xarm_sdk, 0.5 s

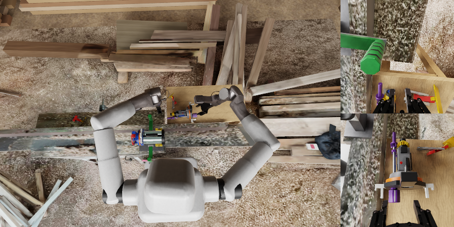R 467 -197 179, -4 53 -84, 100 5 -2, 47. L 482 59 172, 5 -6 -100, 98 17 3, 20. Camera 55 -8 1349, 32 0 -95, -3 -100 -1
right.set_servo_cartesian([466.9, -196.7, 179.4, -178.6, -32.4, 92.1])
right.set_gripper_position(572)
left.set_servo_cartesian([482.3, 58.7, 171.5, 178.0, 4.1, 99.9])
left.set_gripper_position(239)

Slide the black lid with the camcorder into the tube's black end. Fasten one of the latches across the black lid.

right.set_servo_cartesian([479.0, -174.3, 221.9, -179.6, -34.6, 92.7])
right.set_gripper_position(576)
left.set_servo_cartesian([526.4, 193.8, 219.5, 177.6, 2.8, 119.5])
left.set_gripper_position(236)
